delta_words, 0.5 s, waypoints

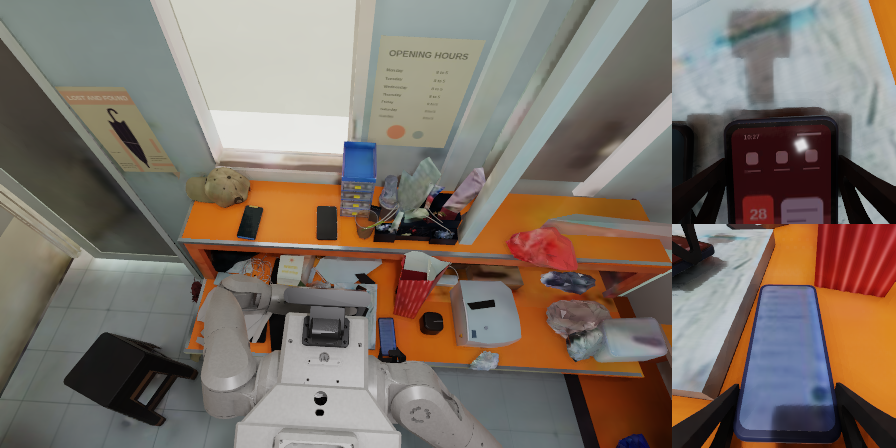R 254 1512 329, -2 46 89, 100 0 3, 70. L 105 1485 498, 15 94 30, 89 0 -46, 80. Camera 1536, 2 84 54, 100 -2 0

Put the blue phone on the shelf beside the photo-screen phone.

R right 3 up 1 away 2 tipaway 1 close 41 L right 6 up 95 away 23 tipaway 3 cw 6 tipright 2 close 41
